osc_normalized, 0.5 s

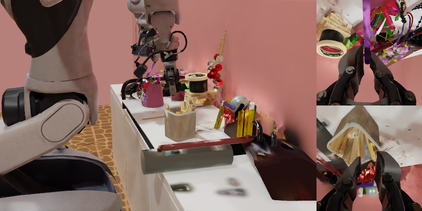R 370 -137 149, 12 -4 -99, 28 96 -1, 20. L 377 182 211, 24 24 -94, -73 69 -1, 8. Camera 49 -1295 466, 22 93 -29, 97 -23 0

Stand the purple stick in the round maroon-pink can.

[0.018, 0.279, -0.155, 0.028, 0.089, 0.135, 0.67, 0.017, 0.133, 0.043, 0.165, -0.154, -0.081, 0.95]
